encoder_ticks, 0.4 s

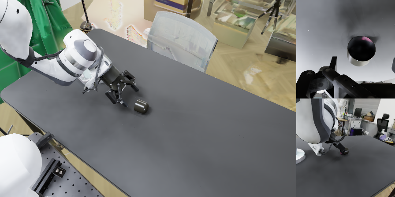R joints 74 46 -46 -124 -17 140 123, 511 97 59, 16 -69 -70, 98 22 0, 88. Camera 121 -305 748, 49 40 -78, 63 -77 0
2888,2568,1522,641,1853,3637,3452,88

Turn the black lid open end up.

2884,2570,1524,636,1852,3645,3453,88
